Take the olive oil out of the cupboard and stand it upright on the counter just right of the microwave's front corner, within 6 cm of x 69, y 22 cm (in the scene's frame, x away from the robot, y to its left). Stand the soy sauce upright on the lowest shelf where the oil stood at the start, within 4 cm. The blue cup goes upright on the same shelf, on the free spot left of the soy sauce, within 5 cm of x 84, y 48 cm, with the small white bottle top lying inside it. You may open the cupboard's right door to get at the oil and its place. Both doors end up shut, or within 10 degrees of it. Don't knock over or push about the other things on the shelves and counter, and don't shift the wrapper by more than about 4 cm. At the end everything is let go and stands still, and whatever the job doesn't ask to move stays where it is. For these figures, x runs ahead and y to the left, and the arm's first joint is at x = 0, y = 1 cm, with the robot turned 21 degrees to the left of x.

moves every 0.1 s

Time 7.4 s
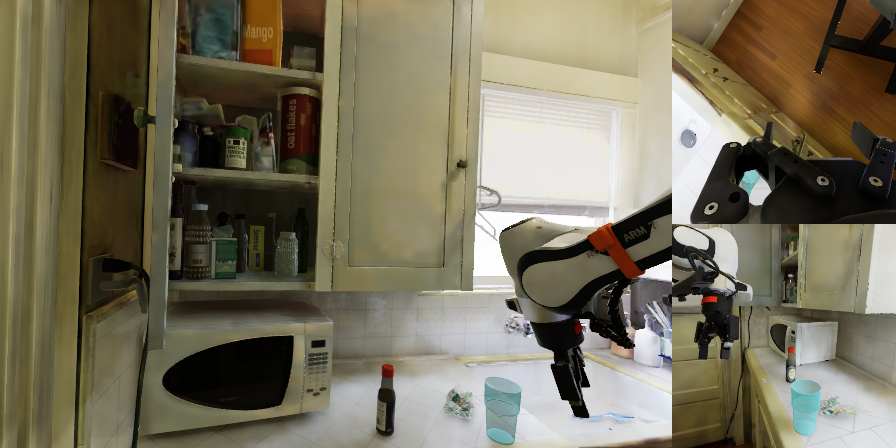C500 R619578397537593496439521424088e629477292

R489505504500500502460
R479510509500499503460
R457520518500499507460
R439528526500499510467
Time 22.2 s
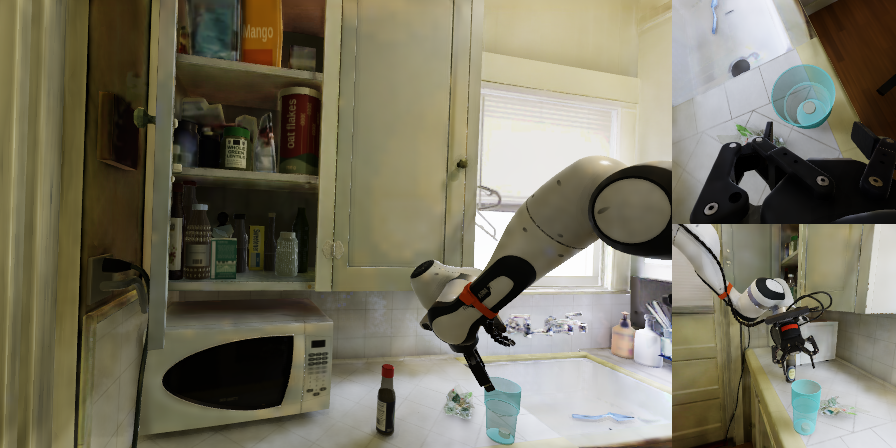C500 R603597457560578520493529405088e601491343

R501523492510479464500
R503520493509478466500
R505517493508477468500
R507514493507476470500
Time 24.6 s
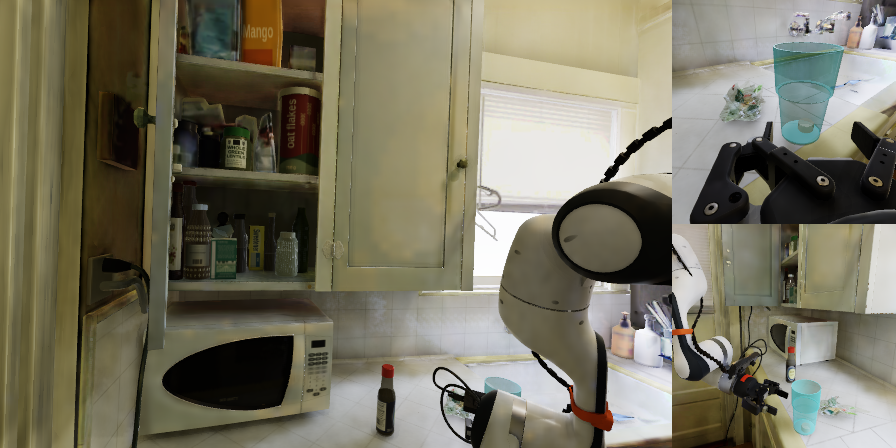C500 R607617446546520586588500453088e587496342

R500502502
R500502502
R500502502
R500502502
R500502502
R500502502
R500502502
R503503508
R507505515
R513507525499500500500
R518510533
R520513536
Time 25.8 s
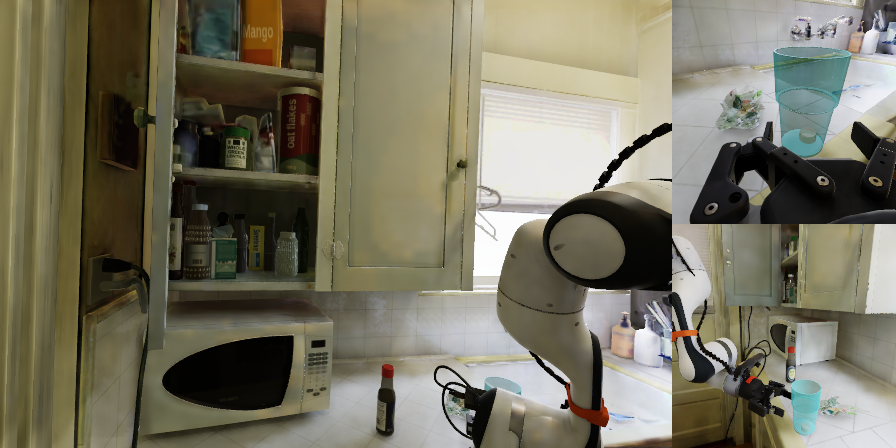C500 R611617452546518587588499453088e587498345

R519516536497500502500
R515516532497500502500
R512516527497500502500
R508514521497500502500
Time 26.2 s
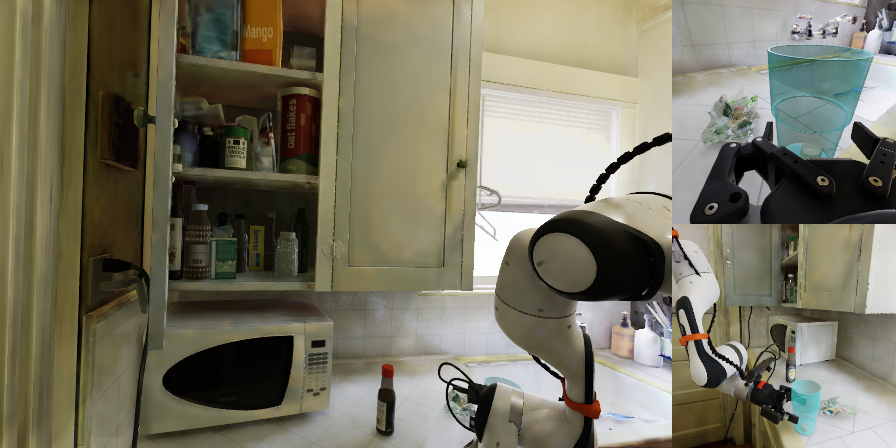C500 R615619460546517587588499453088e587502350

R506513517497500503500
R503511511497500503500
R502509507497500503500
R500508504497500502500
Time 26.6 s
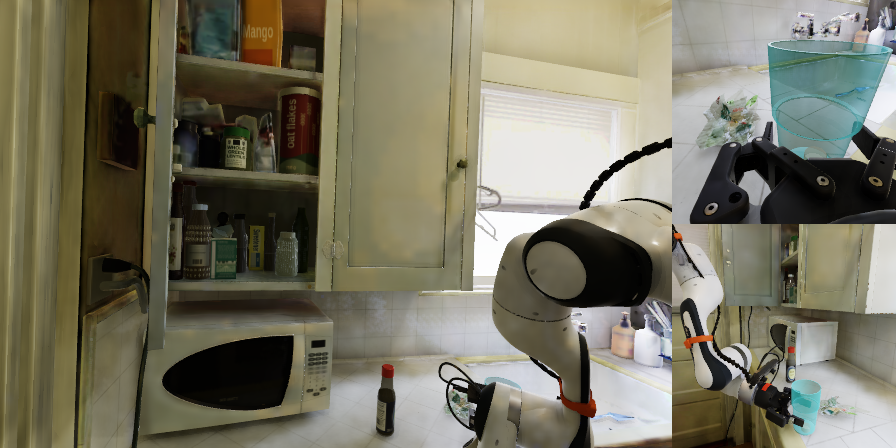C500 R616620463546517587589499454088e587503352

R500507502497500502500
R500507502497500502460
R500507502497500502460
R501505502498500502460
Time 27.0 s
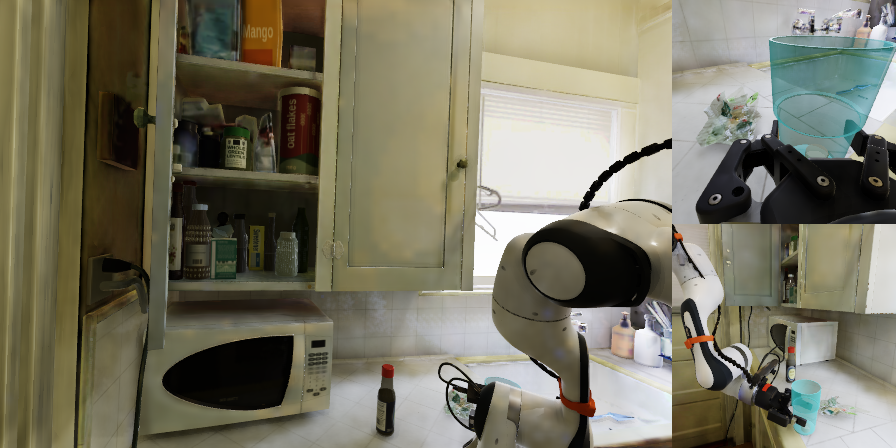C500 R616621463545519587589499454074e587504352

R501504502498501501460
R501503501499501501460
R500503500499500501460
R499495499499500500460
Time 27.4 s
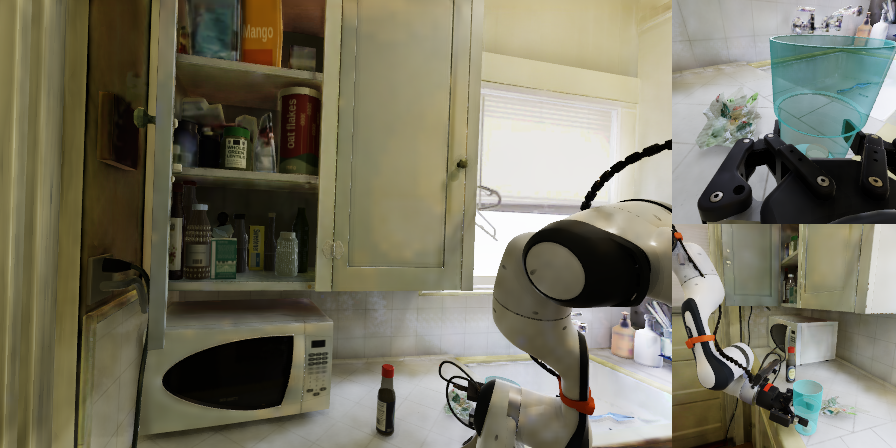C500 R616621464545520587589500454072e587504352

R498488498
R496481498
R495474497
R495471497
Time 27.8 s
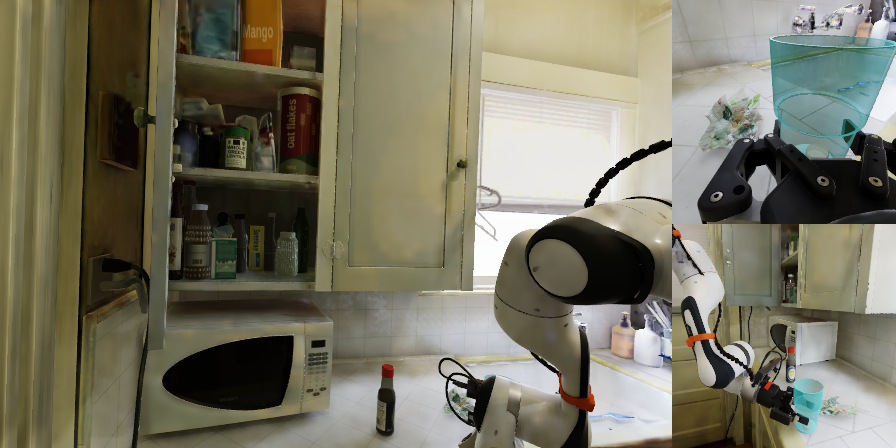C500 R616620465545521587589501454071e588503351

R496472496
R497477494
R499483492
R500487491
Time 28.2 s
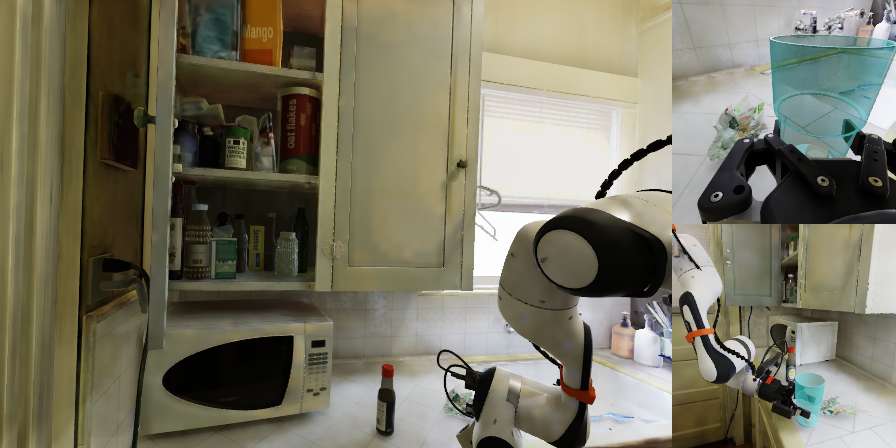C500 R615616466545521587589502454071e590500350

R500488491
R500488491
R500488492
R499488492
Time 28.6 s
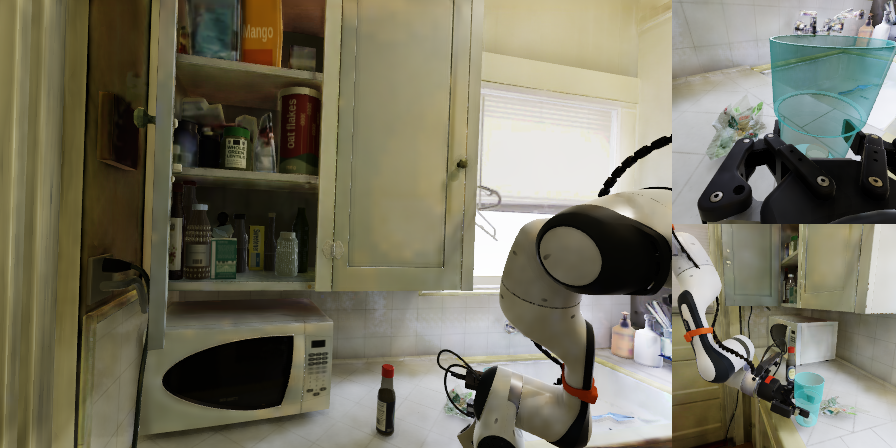C500 R615615465545522587589500454071e590499349

R499490494
R500493496
R501497498
R502499500
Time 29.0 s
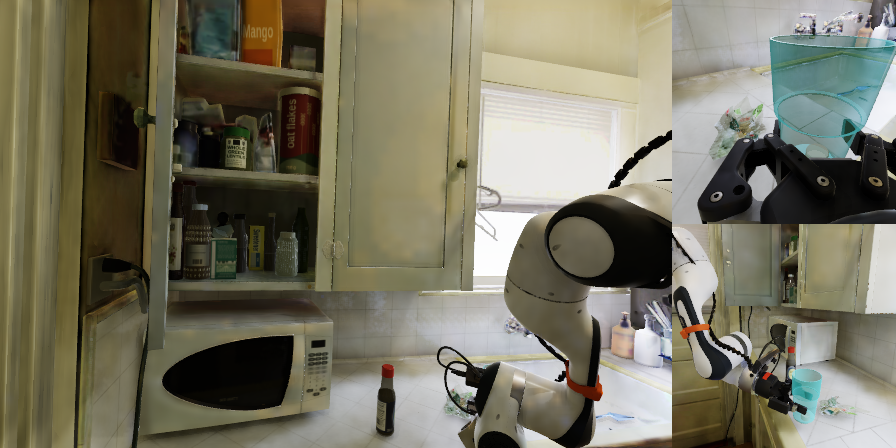C500 R615613463545522587589500454071e591497347

hold
hold
R500501502
R500502502
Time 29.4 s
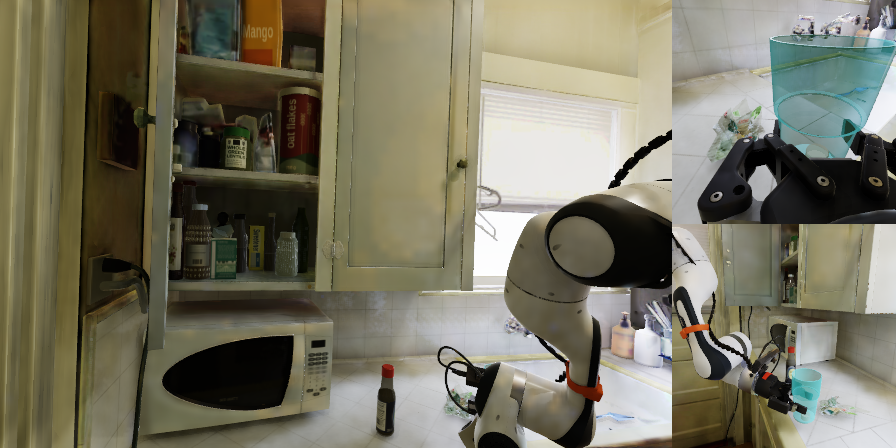C500 R615612463545521587589500454071e591497347

R499502501
R500503501
R500503501
R500502501
R499502502
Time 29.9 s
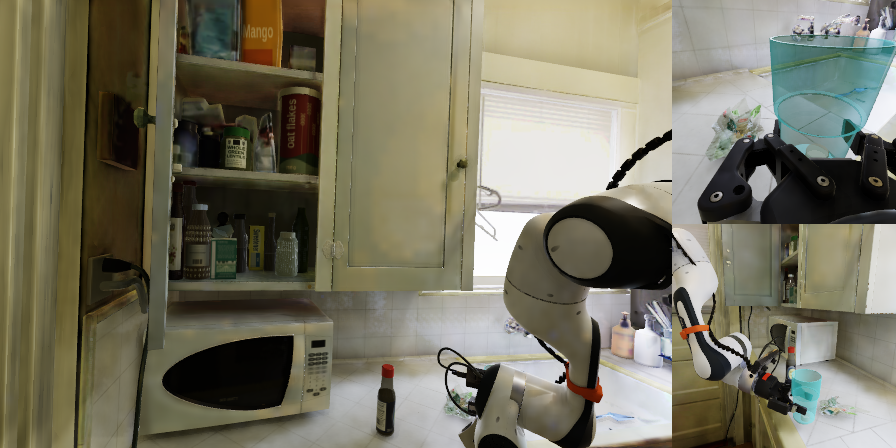C500 R615613463546521587589499454071e591498347

R499501502
R499500502
R499500502
R499500502
R499500502
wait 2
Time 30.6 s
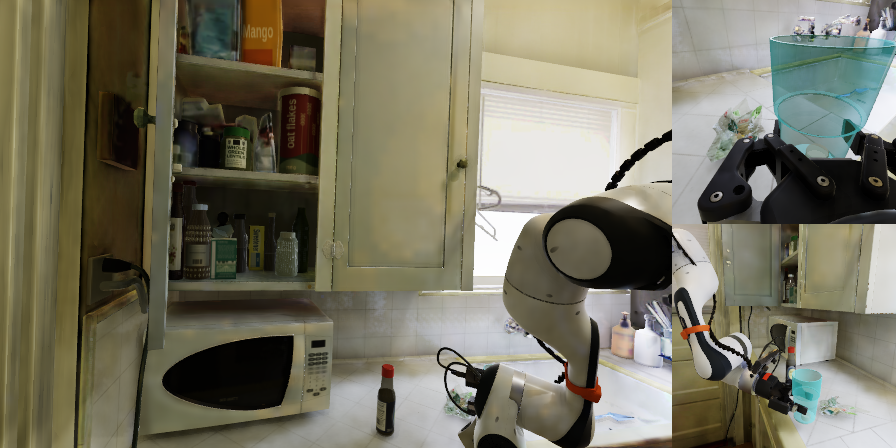C500 R615613464545520587589499454071e591498347

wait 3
R493494501500498501490
R485488502500496501490
R471476504500492501490
R459466504499489501490
R448454504499485500490
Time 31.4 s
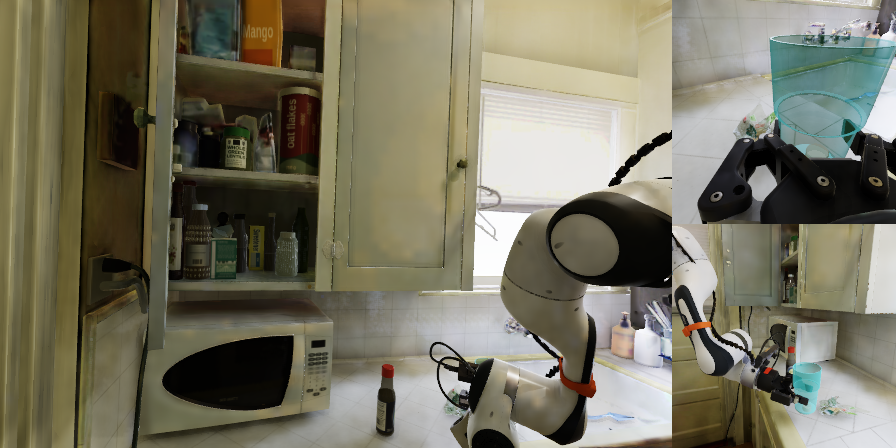C500 R607608466540519590591501459071e591496345

R442447503498483500490
R439443501497481499490
R439442499496481499490
R439442497496481499490
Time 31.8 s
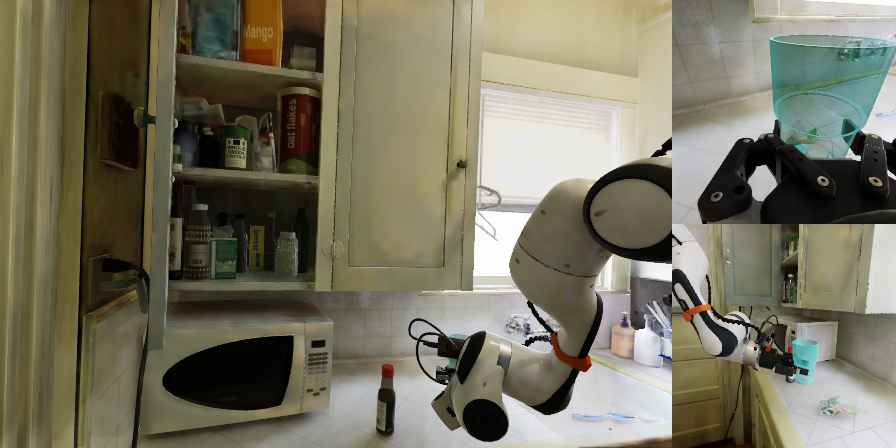C500 R589593468525518595597502474071e596489337

R439443496497481499490
R438444496497481498490
R438445496497481498490
R437445496498481497490
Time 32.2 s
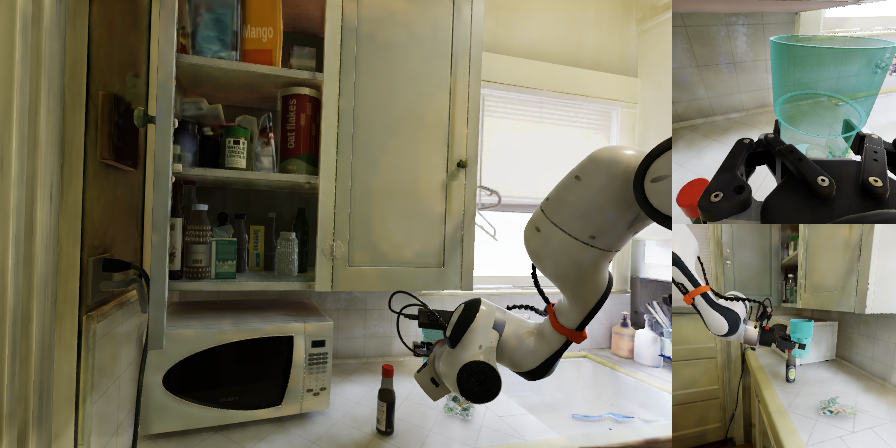C500 R570577468509519598599502490071e602484330

R437445495498480497490
R438446494498481497490
R438447494498481497490
R438447493499482497490
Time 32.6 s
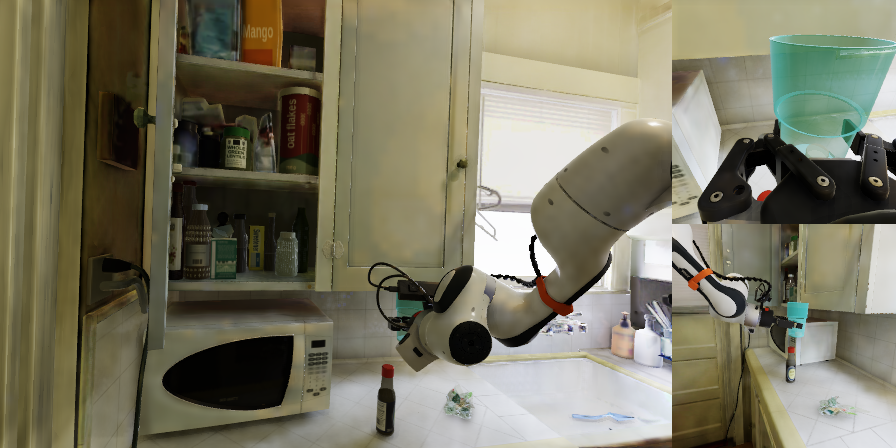C500 R551561467493520598600503507071e605482326

R437448492499482496490
R437449491499482496490
R437449490499482496490
R438449490500483496490
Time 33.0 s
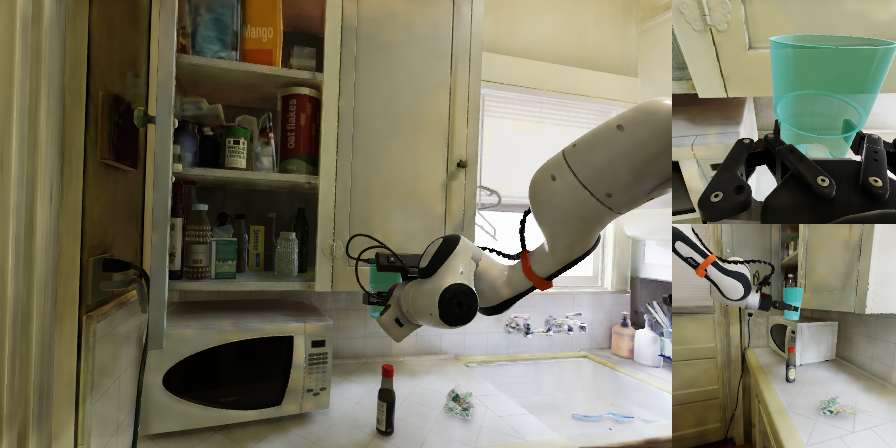C500 R531546465477520595597503523071e605481324

R438450490500483497490
R437451491499484497490
R436453492499485496490
R435456495499486496490
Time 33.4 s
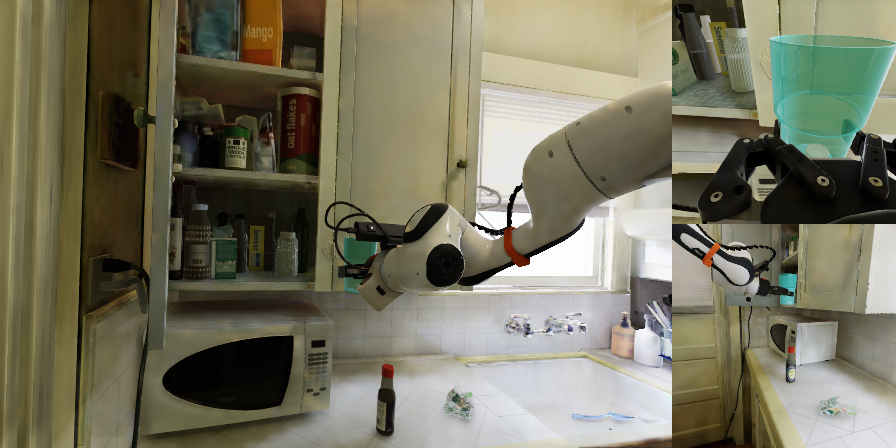C500 R513529461464519591593503537071e603482325

R432459497499486496490
R431462499500487496490
R431464501500488496490
R433469503500490496490
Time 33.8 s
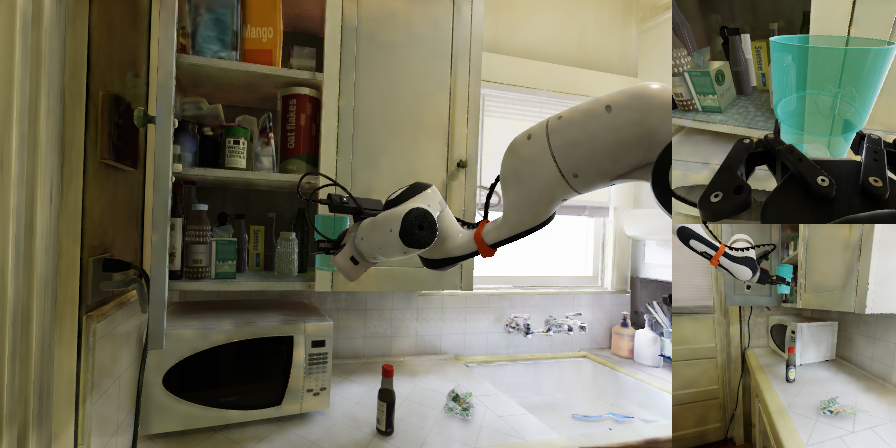C500 R494517458455520587589503545071e597485328

R436472505501492496490
R436477510502494496490
R435480514502495496490
R438486522503496497490
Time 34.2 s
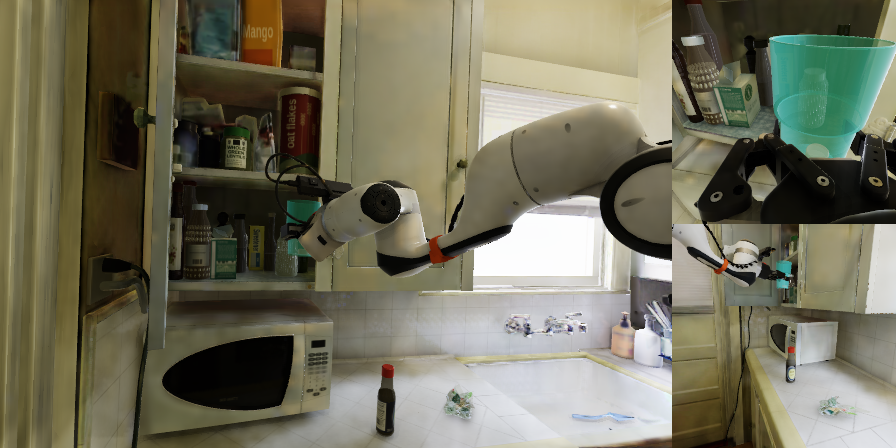C500 R476509459452522585587503549071e589491334

R442491529503496497490
R452501540503497497490
R460508548503497498490
R469519554504498498490
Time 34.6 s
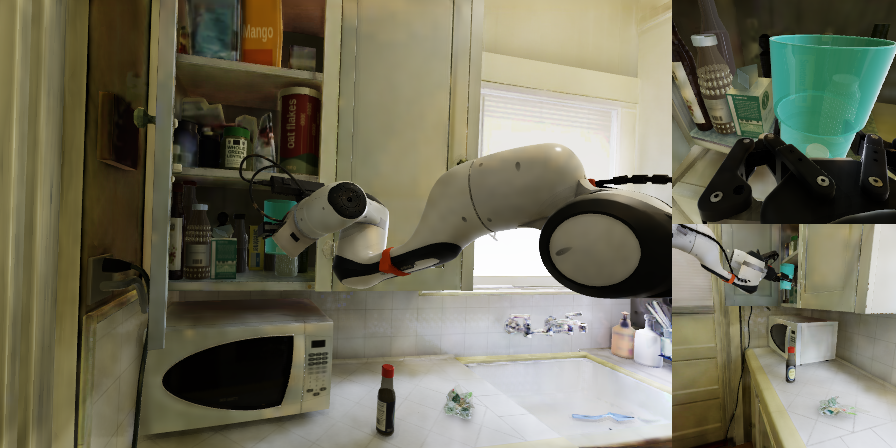C500 R462511467450524583586502551071e579502343

R475527556504499499490
R482534551504500499490
R486537545504501500490
R490532536504502500490
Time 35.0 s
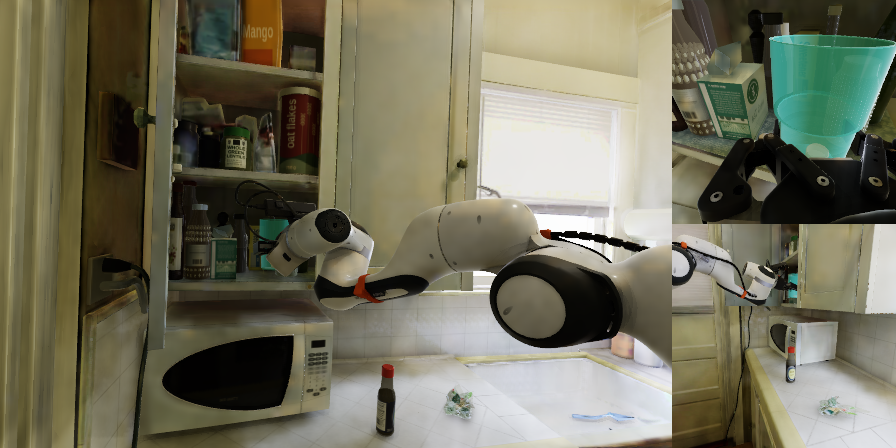C500 R457524480451524584586502550071e573519355

R493525529504502500490
R495515520504501500490
R496508514504500500490
R498504509504500500490
